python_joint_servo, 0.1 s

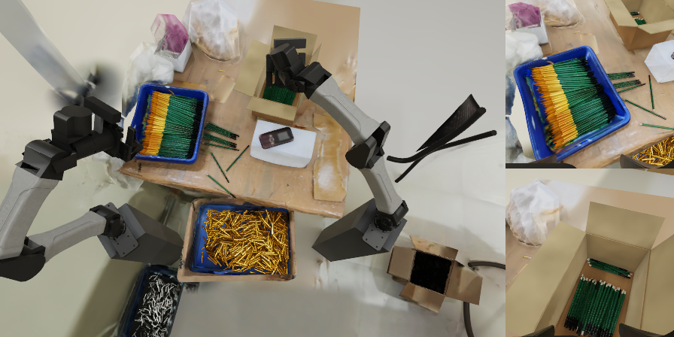R joints -7 139 150 -54 30 27, 473 -116 221, 81 8 -58, 7 -100 -3, 74. L joints 25 55 70 -56 4 3, 212 354 266, 63 -40 -66, -54 -84 0, 74. Camera -164 3 1000, 36 -1 -93, -2 -100 1
right.servo_j([-0.123, 2.423, 2.623, -0.945, 0.527, 0.475])
right.gripper.move(0.074)
left.servo_j([0.434, 0.964, 1.217, -0.979, 0.067, 0.061])
left.gripper.move(0.074)

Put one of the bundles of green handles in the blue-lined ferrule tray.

right.servo_j([-0.154, 2.498, 2.556, -0.766, 0.501, 0.504])
